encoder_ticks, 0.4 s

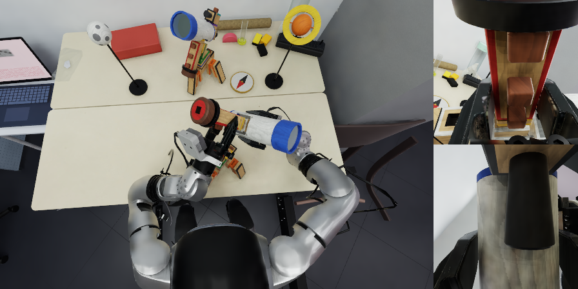R joints -77 -65 105 13 -62 73 -65, 303 -81 268, 18 91 38, -87 32 -36, 60. L joints -61 30 -38 -41 -85 4 61, 304 -34 312, 85 -50 17, -51 -66 55, 31. Camera 138 0 703, 27 -1 -96, -5 -100 0
1169,1305,3242,2197,1342,2873,1308,60,1357,2384,1619,1580,1082,2097,2737,31

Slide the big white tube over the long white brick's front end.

1127,1303,3275,2166,1286,2919,1398,47,1359,2388,1598,1586,1068,2106,2737,19
